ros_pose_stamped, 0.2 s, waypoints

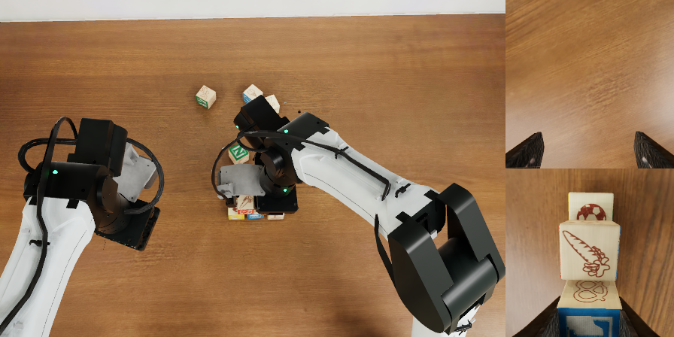R 305 -11 68, 1 15 -99, 100 3 1, 30. L 244 215 135, 12 -5 -99, -37 -93 0, 66. Camera 18 45 888, 39 -4 -92, -3 -100 3
right_pose: {position: {x: 0.3045, y: -0.0105, z: 0.0678}, orientation: {x: -0.695, y: -0.715, z: -0.055, w: 0.049}}
right_gripper: {position: 0.0302}
left_pose: {position: {x: 0.2437, y: 0.2148, z: 0.1346}, orientation: {x: 0.980, y: -0.187, z: 0.062, w: 0.013}}
left_gripper: {position: 0.0656}

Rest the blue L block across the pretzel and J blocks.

right_pose: {position: {x: 0.3029, y: -0.0117, z: 0.0553}, orientation: {x: -0.700, y: -0.711, z: -0.040, w: 0.052}}
right_gripper: {position: 0.0241}
left_pose: {position: {x: 0.2437, y: 0.2143, z: 0.1350}, orientation: {x: 0.980, y: -0.187, z: 0.058, w: 0.013}}
left_gripper: {position: 0.0660}
